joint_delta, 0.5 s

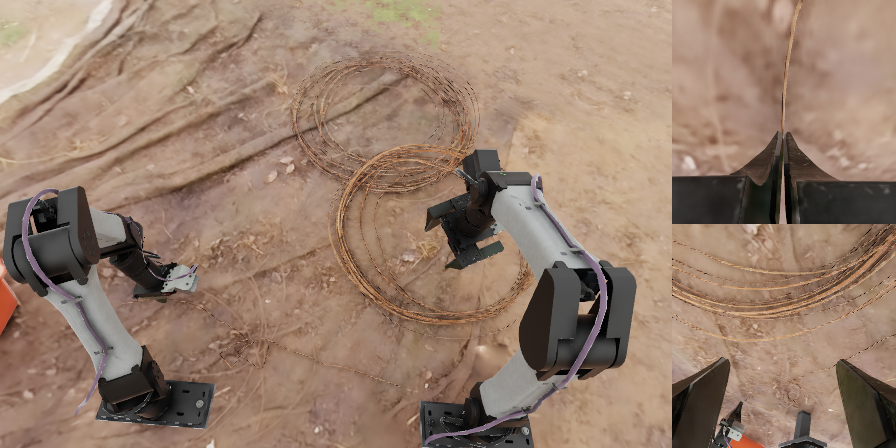R joints 6 97 77 -58 0 68, 337 -242 437, 21 2 -98, -87 -46 -19, 87. L joints 24 118 53 -38 15 116, 244 404 235, -10 -34 -94, -100 2 9, 2. Camera -102 -26 1157, 55 2 -84, 7 -100 3

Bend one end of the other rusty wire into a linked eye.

R500500500500500500501 L496474501525519498498
